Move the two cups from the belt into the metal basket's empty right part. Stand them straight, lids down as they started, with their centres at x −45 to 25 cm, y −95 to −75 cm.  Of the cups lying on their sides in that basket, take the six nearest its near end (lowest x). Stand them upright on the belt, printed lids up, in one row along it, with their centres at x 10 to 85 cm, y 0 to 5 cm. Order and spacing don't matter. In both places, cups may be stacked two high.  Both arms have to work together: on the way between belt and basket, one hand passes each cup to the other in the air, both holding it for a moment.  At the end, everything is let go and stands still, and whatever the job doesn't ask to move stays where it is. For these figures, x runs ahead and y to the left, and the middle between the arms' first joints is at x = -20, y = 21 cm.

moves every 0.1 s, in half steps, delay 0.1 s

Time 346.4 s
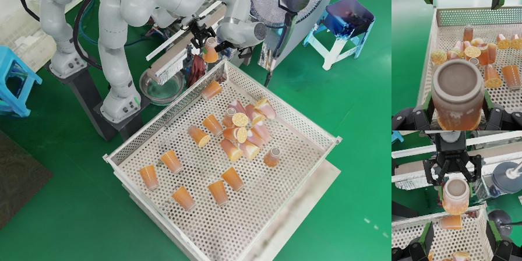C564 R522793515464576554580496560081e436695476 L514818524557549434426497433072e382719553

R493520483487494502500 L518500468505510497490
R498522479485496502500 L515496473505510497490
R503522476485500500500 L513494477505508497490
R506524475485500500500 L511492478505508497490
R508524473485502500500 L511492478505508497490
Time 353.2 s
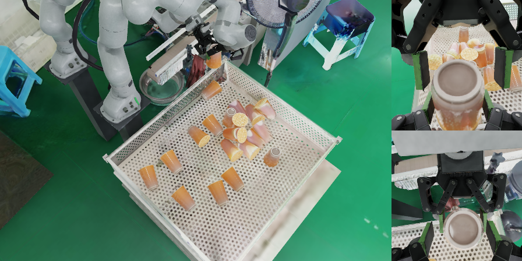C564 R514809521461578549578500563081e437695479 L518819517554550433422500437072e385723550

R506506506
R507500504
R508496502
R508496502
R508496502
R508496502
R508496502
R506496502
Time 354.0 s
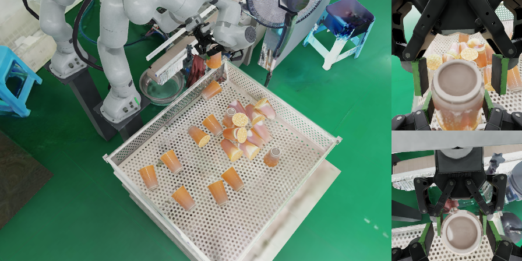C564 R514810521461578549578500563081e437696479 L518819517554550433422500437072e385723550

R504498501
hold
hold
hold
R502500501500500500460
R502500501500500500460
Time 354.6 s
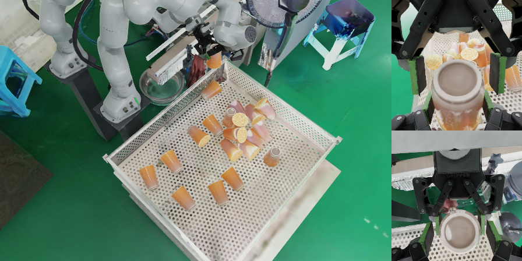C564 R514809522461578549578499563080e437696479 L518819517554550433422500437072e385723550

R502500501500500500460
R501500498500500500460
R501500498500500500460
R501500498500500500460
hold
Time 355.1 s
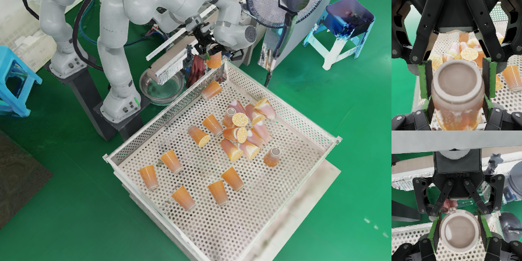C564 R514809522461578550578499563064e438696479 L518819517554551433422500437072e385723550

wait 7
L500500500498502499516
L500500500498502499516
L500500500498502499516
L501502503500500500510
R499494502 L500512506
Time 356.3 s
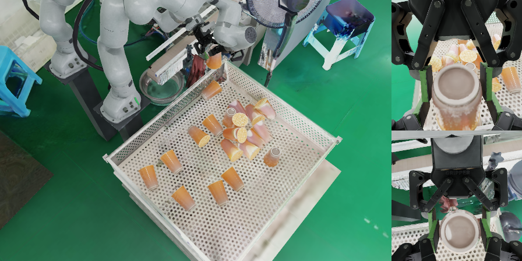C564 R514811521461578549578500563064e438696479 L518817516554549432421500438088e385723550

R500490506 L500518506
R500488506 L500520506
R498488506 L500520506
R496490505 L500520506
R494492505 L500520506
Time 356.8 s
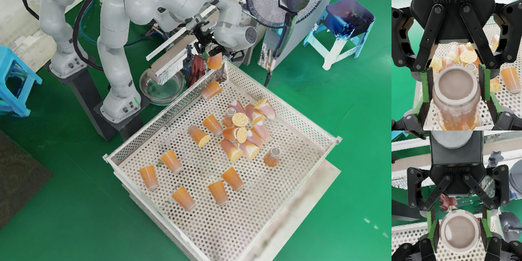C564 R515811521461578549578499563064e438696479 L518817517554549432421500438088e384723551

R494492505 L500520506
R501480496 L491510514
R506470487 L484500524
R520462464500508500490 L468482540
R529456440501514503490 L455464555
R531468420501524504490 L448454551498502499500
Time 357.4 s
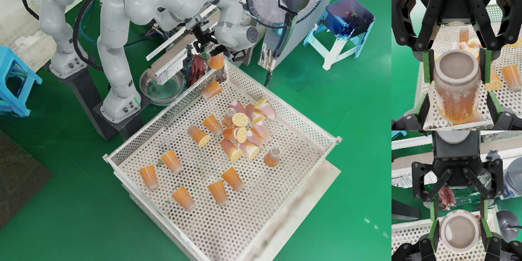C564 R518808518464579550579498561064e438696478 L517818521555550433423500437088e383722552

R533478410501532504490 L445452541
R528488417501534504490 L450460526
R526498422500536506490 L458472512499504497500
R527506427500538506490 L466480502497504497500
R527512429501540504490 L471484497497504497500
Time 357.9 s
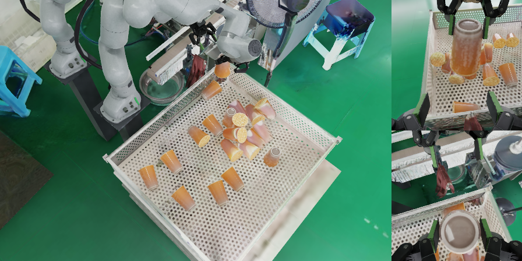C564 R526807501473578556589498546064e439696474 L511813528555549432422499437088e379716555

R530518425501542504490 L476484497495504496500
R529520421501542504490 L478482495494502494500
R528520423501542504490 L480480496494502494500
R529520421501542504490 L480478496494502494500
R529520421501542504490 L481478494494502494500
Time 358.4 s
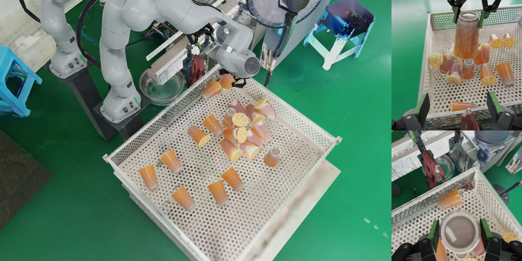C564 R533811485487578561597498524064e442697470 L509813528554547430421499438088e378715555

R528518423502542507490 L483476495492502493500
R531518422502542507490 L481476494492502493500
R533518420503542505490 L481476494492502493500
R535516421501540504490 L483476495494500494500
R540516420501540504490 L483476495494500494500
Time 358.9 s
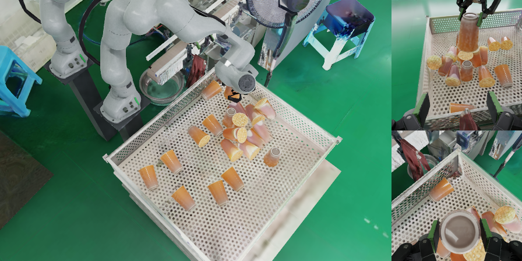C564 R539815470501578562600498501064e444699467 L507812528554544429421499439088e377715556

R542516419501542504490 L481476494494500494500
R543516421501542504490 L481476494492502493500
R543518417503542505490 L481476494492502493500
R543518417503542505490 L481478494492502493500
R543518417503540505490 L483478495494500494500
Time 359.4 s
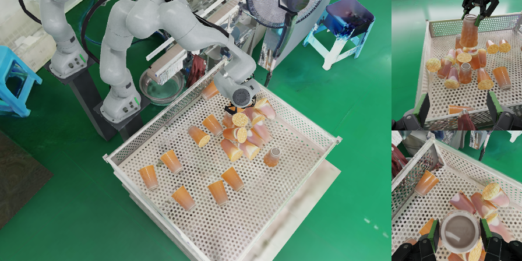C564 R546819454515578560597498477064e448702464 L506811528555541427420499440088e376714557

R543518415503540503490 L483476495494500494500
R544518413503542503490 L482476492494500494500
R543518415503540503490 L482474492494502494500
R544518413503540505490 L481476494492502493500
R544518413503542505490 L482476497492500493500
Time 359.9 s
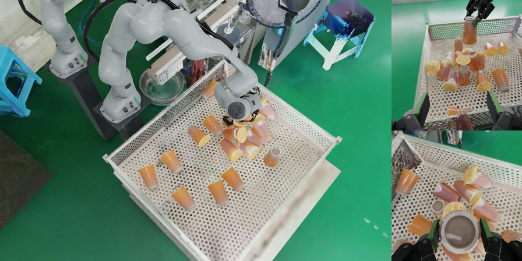C564 R553823438529578555590499456064e453706460 L504810528555538426420499440088e376713558

R545518416503542503490 L482476497492500493500
R544518413503542503490 L483476495494500494500
R545520411503542503490 L481476494494500494500
R543518411503540503490 L483476493494500494500
R545520409503540503490 L481476494494500494500
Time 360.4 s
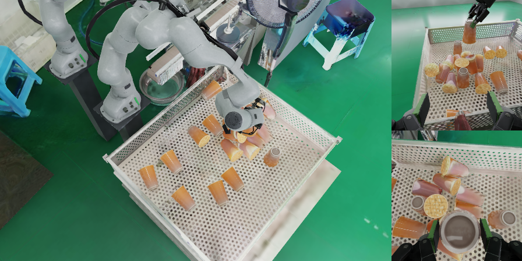C564 R561827423540579547577499436064e457711457 L502809528555535424420499441088e375713559

R546520407503542503490 L483476495494502494500
R545520409503542503490 L483476495494500494500
R544520407502542501490 L483476495492500493500
R544520405502542501490 L483476495492500493500
R544520407504542501490 L483476495494500494500
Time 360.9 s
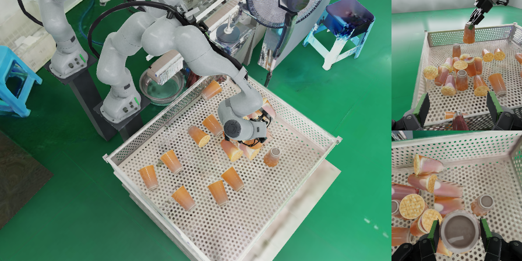C564 R568831407550579536560499420064e462718454 L501808528555531423419499441088e374712560

R544520405504542501490 L482476497494500494500
R545520403504542501490 L483474495494500494500
R544522405504542501490e522550465 L483474495494500494500
R542532406504540501490e524558464 L483474495494500492500
R543544411504540499490 L480474496492500491500
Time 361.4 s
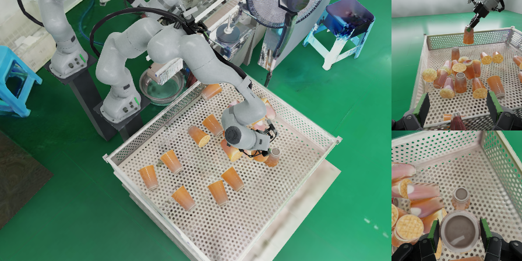C564 R575835391556580524540499408064e467726450 L499807528555528422419499442088e374712561

R536542425504532499490 L483476495494500494500
R528560444503526499490 L482476497494500494500
R523576459503520499490 L483476495494500494500
R518578468503516499490 L483476495494500494500
R514588475504512499490 L483476495494500494500
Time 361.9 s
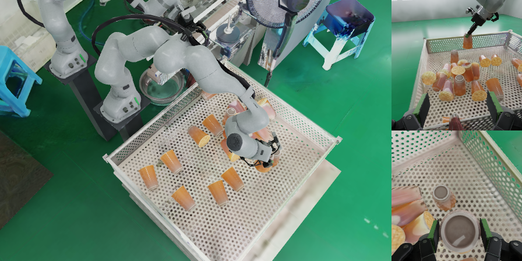C564 R578846383558580517529499404064e471737446 L498806528555525420418499443088e373712562

R511590478503510497490 L485476495494500494500
R509592478503508497490 L485476495494500494500
R508568480501508496490 L487476496494500494500
R508562480501506496490 L487478496495498494500
R508552482502504494490 L487478496495498494500
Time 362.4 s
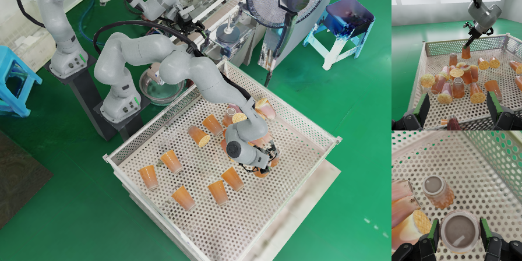C564 R579863382557581516526501403064e474748444 L496806529555522419418499443088e373712563

R508548482500504494490 L487478494495498494500
R506544481500504494490 L487478494495500494500
R504538480499504496490 L489478495495500494500
R505524483501504496490 L489478496
R505518483501506496490 L490480497
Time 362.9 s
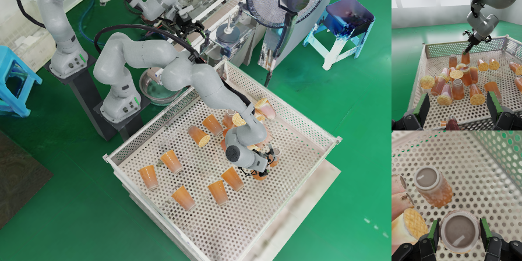C564 R579872382557580516527500404064e475755442 L495805529555520419417499444088e372712563

R505512483502506494490 L491480495
R505512485502506494490 L491480495
R503514484502506494490 L491480495
R501516484501506496490 L491480495
R501518484501504496490 L489480495
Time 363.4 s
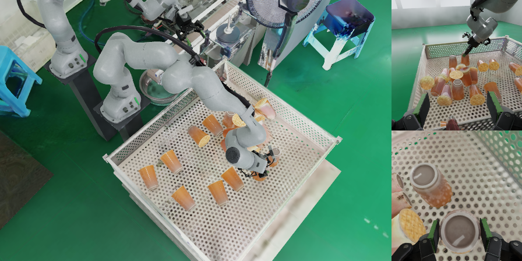C564 R579875382558580516526501404064e475758441 L495805528555519419417499444088e372711564

R501512484501504496490 L491482495
R503506484501506496490 L492488498
R503500484501506496490 L496492499
R503496484501506496490 L498496499
R501496484501506496490 L498496499
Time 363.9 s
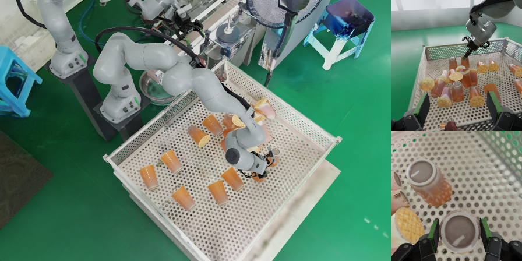C564 R580877382557580516527500404064e475760441 L494803528556518419418500443088e371710564

R501496484501506496490
R499498483501506496490
R499498483501506496490
R499498483501506496490
R498498485501506496490
R498498485501506496490
R500498487501504496490
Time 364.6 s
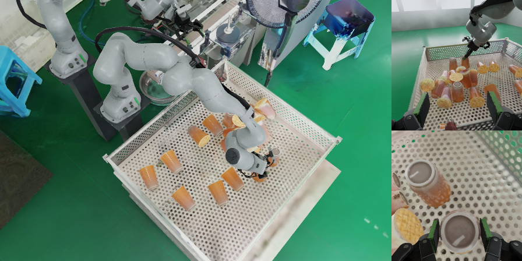C564 R580877381558580516526500403064e475760441 L494802528556518419418500443088e371710564

R501496490
R500496492
R500496492
R500498492
R500502492
R500506492
R500514492
R500520492
R501520490
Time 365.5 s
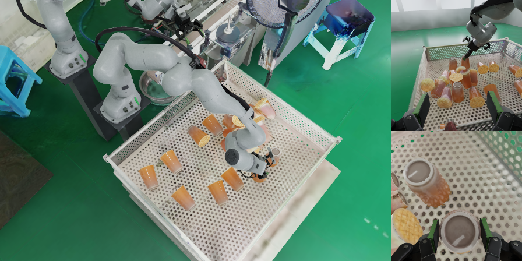C564 R580878381558580516526501403064e475761440 L494802528556518419418500443088e371710564

R501518490
R502510488
R500510492
R499510491501502498525
R498510493501502498525
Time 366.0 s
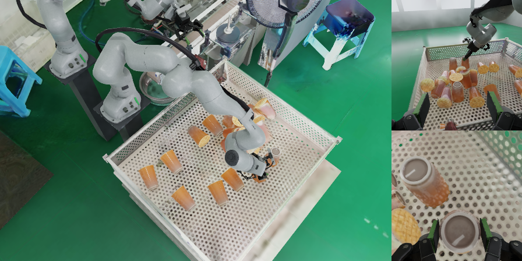C564 R580879381559579516525500403064e475763440 L494802528556518419418500443088e371710564

R498510493501502498525
R496510492501502498519
R494512494500502500506
R491516495
R491516495
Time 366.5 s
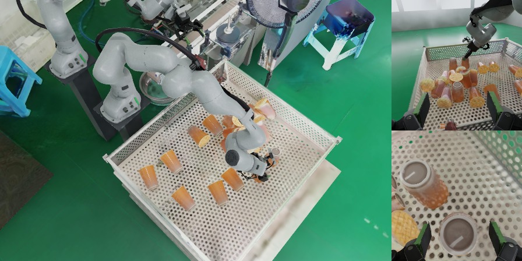C564 R581878380559579516525500403088e475762440 L494802528556518419418500443088e371710564

R491516495
R489516495
R489516495
R489518495
R489518495
R489518495
R489518495
R483504495
R479488493
R467454492
R456424493
R432406491503508505500
R409400490506512508500
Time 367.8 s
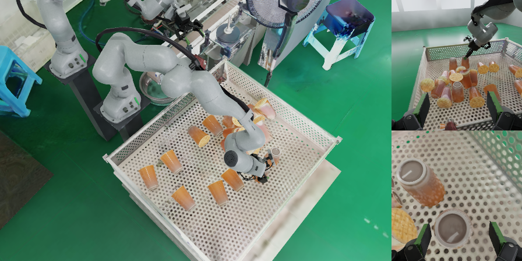C564 R579874376560579514524498403088e474758439 L494802528556518419418500443088e371710564

R387422492508518515500
R374448494510524520500
R378470502510524522500
R377486503511526526500
R379492500510528528500
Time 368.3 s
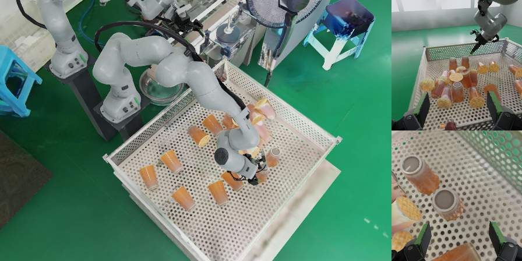C564 R564864370557582509512503401088e471744440 L494802528556518419418500443088e371710564

R381494498510530528500
R380492496510530528500
R376490495510530528500
R380488494510530528500
R378486493510530528500
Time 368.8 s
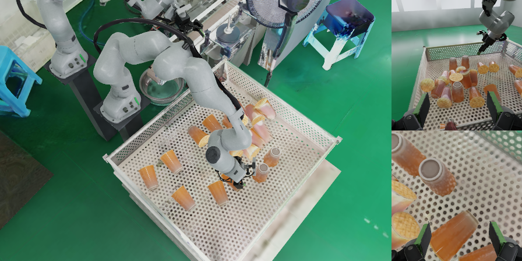C564 R547866365547588503493507401088e470738442 L494802528556518419418500443088e371710564

R378486493510532528500e480444517
R382486496508530528500e480446517
R382486496509532526500
R380484496511532526500
R382484496511530526500
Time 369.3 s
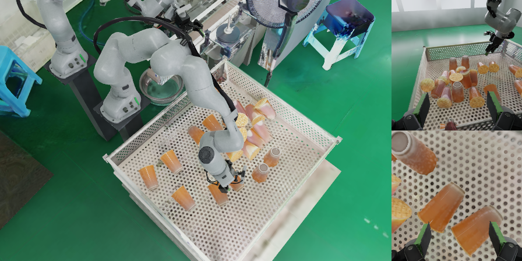C564 R529866358536593499474509404088e469734442 L494802528556518419418500443088e371710564

R382484496511532526500
R382484501511532524500
R386484504513530525500
R383484505513530525500
R382484503513532525500
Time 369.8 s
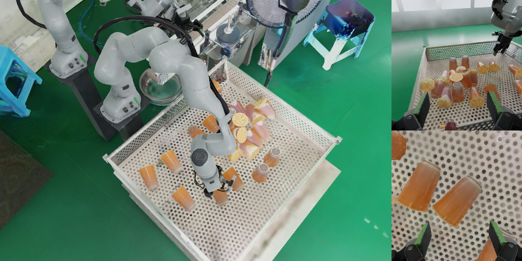C564 R512866352523597496455507411088e468733442 L494802528556518419418500443088e371710564

R386486504513532525500
R384488501513532525500
R382490501513532527500
R385492500511532526500
R385506498511532526500e497498495
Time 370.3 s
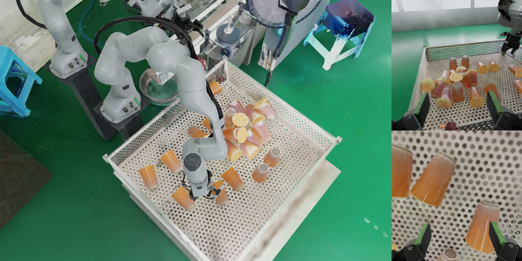C564 R495865347512599498439506421088e467732441 L494802528556518419418500443088e371710564

R388520496510530528500e501510490
R406524500509524524500
R424538501509518519500
R442542505507514517500
R456544507506510514500
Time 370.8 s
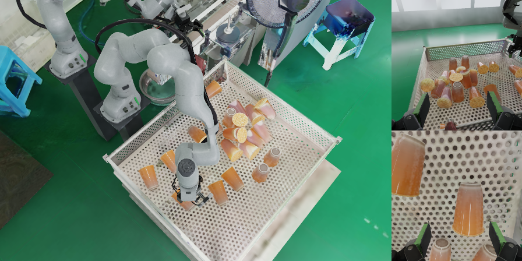C564 R482870345503600500429502429088e467735439 L494802528556518419418500443088e371710564

R467542506505508512500
R475534505505508510500
R480526502504508508500
R483522501503506505500
R485520502503506505500
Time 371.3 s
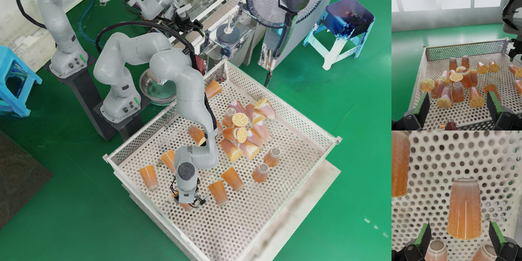C564 R480876345500600502428501430088e469739437 L494802528556518419418500443088e371710564

R486520504503506505500
R487520502501506504500
R487520502501506504500
R487514502501506504500
R487510502501506503500
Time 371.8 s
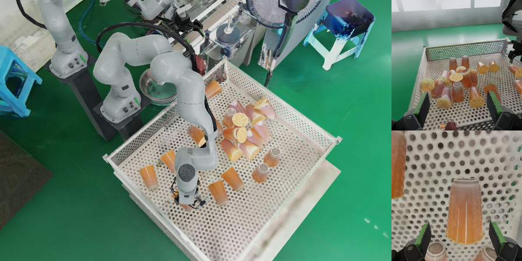C564 R479879346499600502429501430088e469741436 L494802528556518419418500443088e371710564

R487504500501508503500
R487502500501508503500
R487502500501508503500
R489502503501506503500
R488502505501506503500
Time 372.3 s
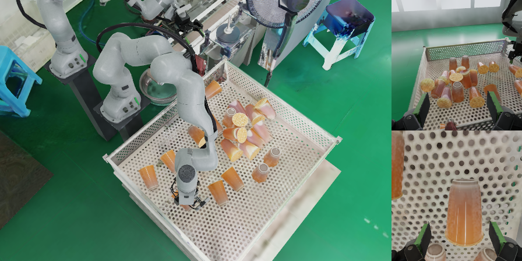C564 R479880345499600502428501430088e469743435 L494802528556518419418500443088e371710564

R488502505501506503500
R489512496501508503500
R490522491501508503500 L503500499
R491544482501508503500
R490566478501508503500 L503500497
R490582480501508504500 L503502497
R488590484499508504500 L504502495
R488582490499508504500 L506502495
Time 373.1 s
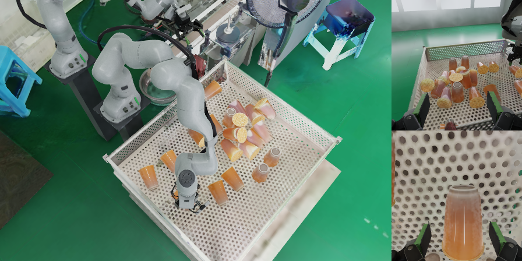C564 R479889343499600503428502431088e469749432 L494802528556518419418500443088e371710564

R491572495499506504500 L506502495
R493550496499506502500 L506502495
R495534496499506502500 L508504496
R495516496499508502500 L508504496
R492506498499508502500 L508504496
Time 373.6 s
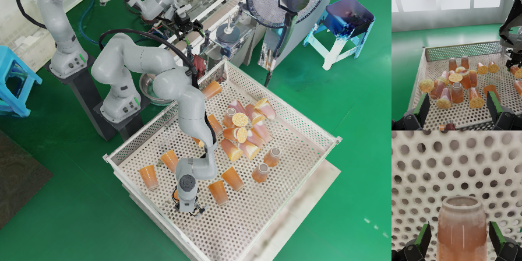C564 R479900342498600503428501431088e469758429 L494802527556518419417500443088e371710564

R492500498499508502500 L508506496
R492498500499508502500 L509506497
R490498499499508502460 L509506497
R489500501499506502460 L509508497
R489500501499506502460 L509508497
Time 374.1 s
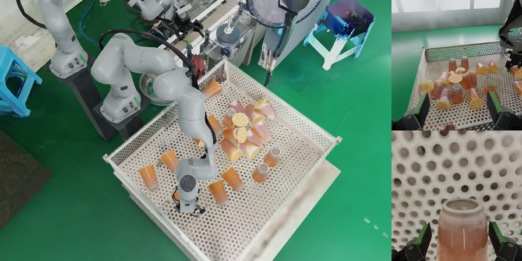C564 R480900342498600502428500431071e469758429 L494802527556517419417500444088e371710563

R489500501499506502460 L509508497
R489482503501506503460 L510508495
R489464503501506503460 L510510495
R489434501501506503460 L510508495
R489404501501506503490e493420517 L508508496
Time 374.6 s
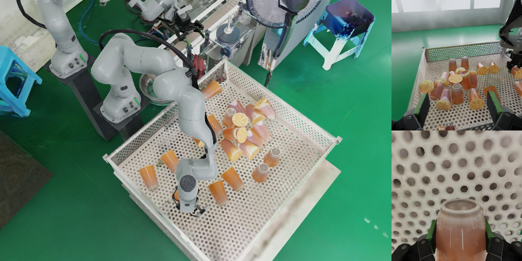C564 R479899341498600502427500431067e469757429 L495802526556517419418500443088e371710563

R492388506e492406520 L507506498
R492372525506504502490 L507506498
R489364541509504505490 L507506498
R484368552509504505490 L505506497
R485380575512504510490 L505506497
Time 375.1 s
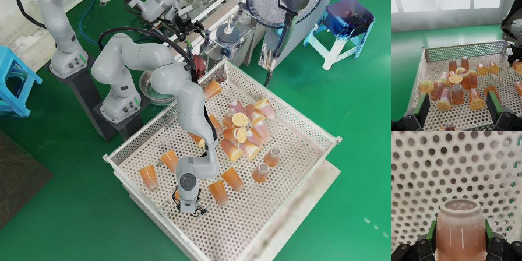C564 R482884338500600500427500432067e468748431 L495802525556517419418500443088e371711563

R485392594515506511490 L505506497
R485408600515506513490 L507506498
R487420609517506514490 L507506498
R485430615516504516490 L505504497
R485434621518504516490 L504504499
